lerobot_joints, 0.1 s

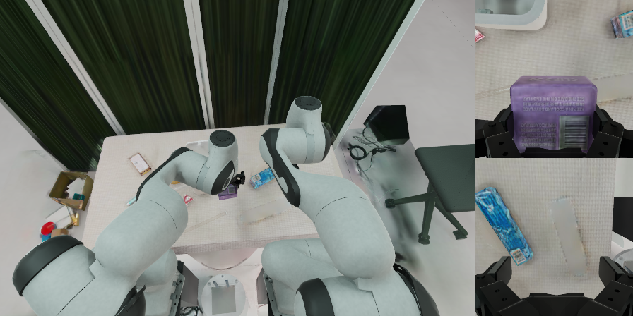R joints 1 -40 0 -153 0 112 44, 330 -246 299, -2 0 -100, -100 -2 2, 85. L joints -5 -29 -39 -152 -22 127 -81, 283 -20 228, 0 -1 -100, 16 -99 1, 66. Camera -141 -44 1125, 53 -2 -85, -3 -100 0
{"right_j1.pos": 0.7, "right_j2.pos": -39.7, "right_j3.pos": 0.1, "right_j4.pos": -153.4, "right_j5.pos": 0.3, "right_j6.pos": 112.5, "right_j7.pos": 44.0, "right_grip.pos": 100, "left_j1.pos": -4.6, "left_j2.pos": -28.8, "left_j3.pos": -39.1, "left_j4.pos": -151.7, "left_j5.pos": -22.3, "left_j6.pos": 126.8, "left_j7.pos": -80.9, "left_grip.pos": 78}

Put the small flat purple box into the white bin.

{"right_j1.pos": 0.7, "right_j2.pos": -39.7, "right_j3.pos": 0.1, "right_j4.pos": -153.4, "right_j5.pos": 0.3, "right_j6.pos": 112.5, "right_j7.pos": 44.0, "right_grip.pos": 100, "left_j1.pos": -3.0, "left_j2.pos": -28.8, "left_j3.pos": -36.4, "left_j4.pos": -150.7, "left_j5.pos": -20.5, "left_j6.pos": 124.8, "left_j7.pos": -78.0, "left_grip.pos": 78}
